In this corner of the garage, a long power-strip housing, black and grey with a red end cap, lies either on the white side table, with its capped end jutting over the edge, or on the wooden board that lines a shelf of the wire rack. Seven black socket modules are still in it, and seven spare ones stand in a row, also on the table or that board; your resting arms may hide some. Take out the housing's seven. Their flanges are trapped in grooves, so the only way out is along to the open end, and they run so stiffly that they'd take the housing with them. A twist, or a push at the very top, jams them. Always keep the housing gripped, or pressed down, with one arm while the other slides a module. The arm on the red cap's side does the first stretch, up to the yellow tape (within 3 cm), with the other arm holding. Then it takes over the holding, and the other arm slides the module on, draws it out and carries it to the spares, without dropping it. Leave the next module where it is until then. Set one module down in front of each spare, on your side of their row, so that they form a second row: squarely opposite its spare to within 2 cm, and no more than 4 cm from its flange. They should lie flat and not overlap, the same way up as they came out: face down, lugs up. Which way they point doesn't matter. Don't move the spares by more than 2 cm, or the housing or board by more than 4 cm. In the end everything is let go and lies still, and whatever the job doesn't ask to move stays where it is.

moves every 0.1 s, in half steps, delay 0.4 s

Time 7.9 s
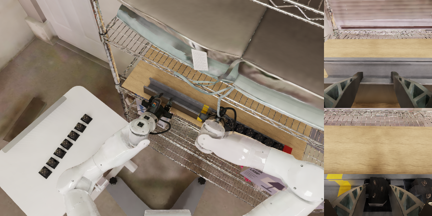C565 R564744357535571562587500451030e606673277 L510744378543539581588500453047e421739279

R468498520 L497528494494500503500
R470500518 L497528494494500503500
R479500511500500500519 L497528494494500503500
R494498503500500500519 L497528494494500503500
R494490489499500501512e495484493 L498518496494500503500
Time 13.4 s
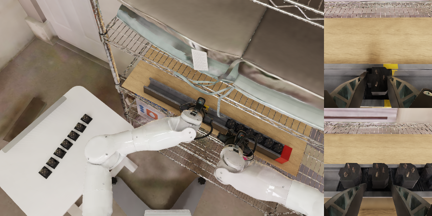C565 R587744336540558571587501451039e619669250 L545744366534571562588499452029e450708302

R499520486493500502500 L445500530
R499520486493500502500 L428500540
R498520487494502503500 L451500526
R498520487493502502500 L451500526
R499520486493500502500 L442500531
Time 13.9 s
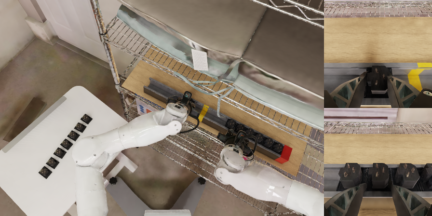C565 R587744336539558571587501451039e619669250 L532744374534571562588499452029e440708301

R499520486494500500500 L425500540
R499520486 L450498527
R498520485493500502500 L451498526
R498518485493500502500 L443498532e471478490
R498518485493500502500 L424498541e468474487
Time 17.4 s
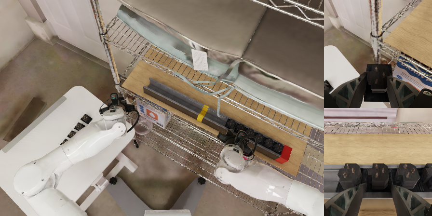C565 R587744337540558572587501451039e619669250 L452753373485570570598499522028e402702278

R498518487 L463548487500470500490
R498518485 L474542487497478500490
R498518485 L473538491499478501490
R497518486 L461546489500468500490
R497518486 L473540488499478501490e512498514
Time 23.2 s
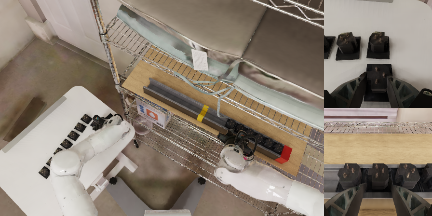C565 R587744337539558571587501451039e619669250 L414805367439571535549500587030e418715290

R499518486 L515454490500502500500
R498518487 L529440492501508501500
R497518486 L538440491504512501500
R498518485 L542442493504514501500
R498518485 L547448497504522501500
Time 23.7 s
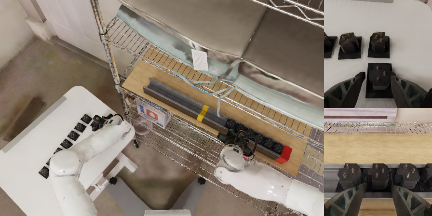C565 R587744337539558571587501451039e618667250 L416801366439571535550500587040e417713289

R497518486e492488506 L555454502507528501500
R497518486e492486506 L550464499506526503500e494464500
R498518487 L550464499506526503500e499462501
R498518487 L555458502506528503500
R498518485 L552462502506524503500
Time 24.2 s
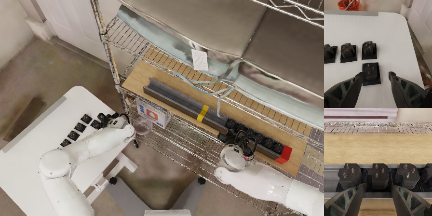C565 R587744337539558571587501451039e617666250 L427787365445568548563497578040e413704288

R497516486 L550462502507526501500
R498516487 L555460502507528501500
R498514487 L551462501506524503500
R498510490 L551462501506526503500
R498506493e494492500 L557460501506528503500
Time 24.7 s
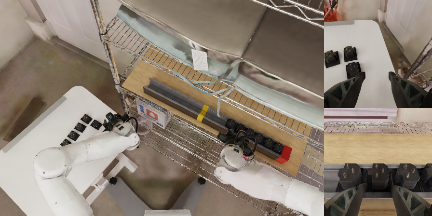C565 R587744337539558571587501451039e616665251 L441778366456564563579494561040e412698287

R500504494e494490500 L551464501506524503500
R500498497 L552462502507526501500
R501494499 L555460502507528501500
R500494500 L548462501506524503500
R499490499 L551462501506526503500
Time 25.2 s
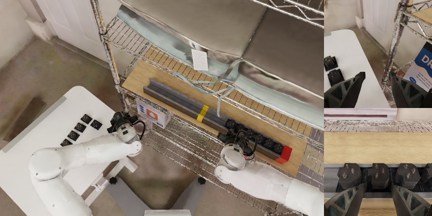C565 R587744336539560570587500451039e616664250 L454768367471560575591493541040e411693286

R498488496497500503500 L555458502507528501500
R498488496 L548462501507524501500
R497488497496500502500 L551462501507524501504
R497488494 L555458502506528503500
R499484499499500501500 L550460502506524503500
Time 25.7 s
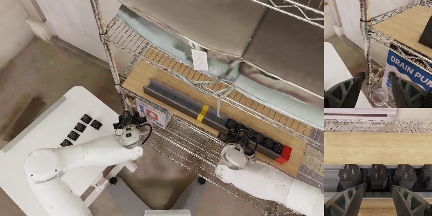C565 R587742336539561569587500451039e616663248 L468758367490555583598493517040e410689285

R494488500497500503500 L550458502507524501500
R492490503496500502500 L558458502507528501500
R492490503 L551460504507524501500
R489492506496500502500 L550462505509526502500
R485494510 L558460505509530502500e497502497
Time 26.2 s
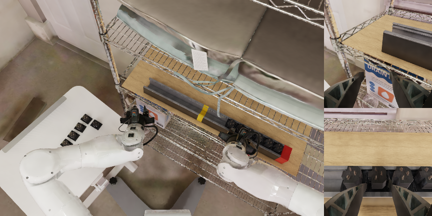C565 R586739335537564567587500451039e616663246 L482749368508551586600494494044e410685284

R486494512499500501500 L544468505507522501500e497504497
R483496512496500502500 L543480515506520500500
R478496515494500503500 L555486523506524503500
R484494515 L542488522506516503500
R486496512499500501500 L532504527504512501500
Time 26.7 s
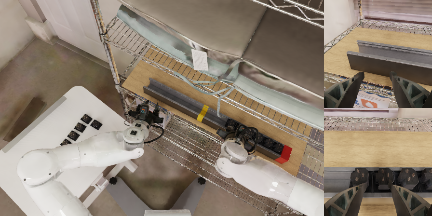C565 R583737337537567565587500451039e615661249 L496739369528545585595496470044e410684284

R486498509496500502500 L531518531501512501500
R488498508 L525522532501510501500
R490498507e505512510 L516516523503508503500e512522514
R493500505e509516508 L506520511e505524507
R494500503 L501522501
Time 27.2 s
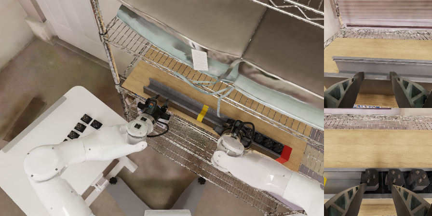C565 R579737340536570562587500450039e612659253 L507739374541543581589499455044e414684287

R496498502 L500522500
R497498503499500501500 L500518500
L500516500
R497500503 L497522497
R496500502 L496526496
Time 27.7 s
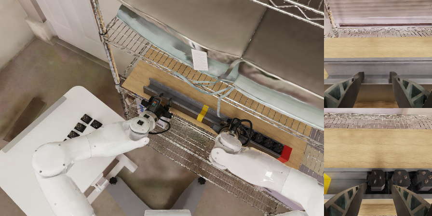C565 R578736341535570562587500451039e612660255 L509744377543542580588500452044e416688290

R496500502 L496530496
L494528495
Re506510503 L493528493
Re506510503 L493528493
L493528493
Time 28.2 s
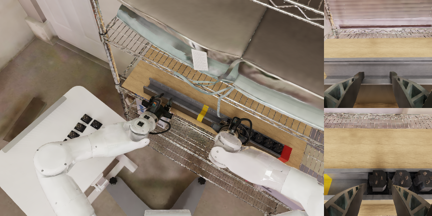C565 R577736341535570562587500451039e612660256 L510744378544540581588500452044e417689290

L493528493
L493528493
L494528492
L494528492
R506506503 L493528493
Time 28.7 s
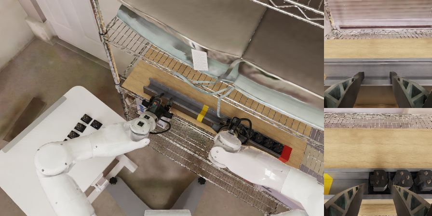C565 R577736341535571562587500451039e612661256 L510744378544539581588500452044e417689291

R510512507 L493528493
R515522514 L494528492
R516528521 L494528492
R516528521 L493528493
R513526518 L493528493
R508516512500500500490 L494528492
R503508506499500499490e506512505 L494528492
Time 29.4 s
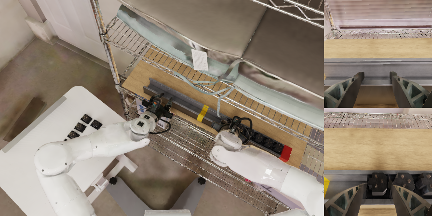C565 R579740344535570562587500451039e613663257 L510744378544539581588500452044e417689291

R489502509500498500494e498508514 L493528493
R478502512 L493528493
R457500526 L494528492
R442500533 L494528492
R453498527 L493528493
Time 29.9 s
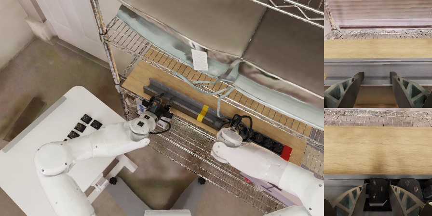C565 R581743347535571562587500451030e611664261 L510744378544539581588500452044e417689291

R453500527e472510545 L493528493
R443500532e467514554 L494528492
R449500529 L494528492
R449498529 L493528493
R442498533 L493528493
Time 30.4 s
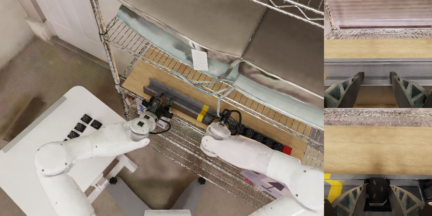C565 R569743353535571562587500451030e603662271 L510744378544539581588500452044e417689291

R449498529e465516541 L494528492
R461498524e479520532 L494528492
R463500523 L493528493
R476498514500500500519 L493528493
R493498505500500500519 L494528492
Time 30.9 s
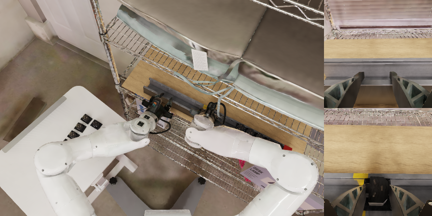C565 R556743361535570562587500452030e594664281 L510744378544539581588500452044e417689291

R495490487500500500511 L494518495
R486482476 L497508497
R482472461e510492490 L499488499
R481466450e511490485 L499468501
R511478453503500500500 L508462497497500500500
